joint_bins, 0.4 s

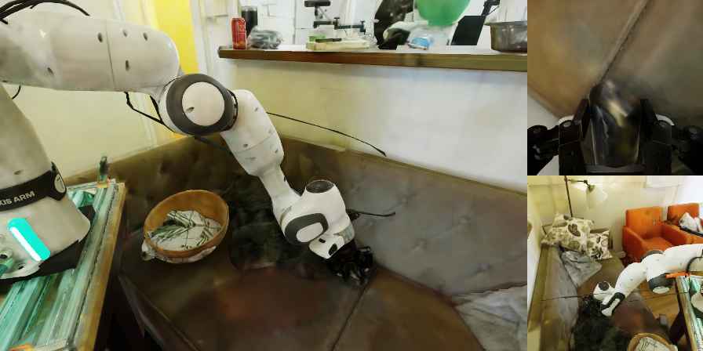R joints 8 97 -15 -61 19 177 111, 701 -77 27, 34 -18 -93, -82 42 -38, 52. Camera 272 -497 687, 28 83 -49, 94 -34 -3

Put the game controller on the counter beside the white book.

128 112 133 105 127 136 123 38
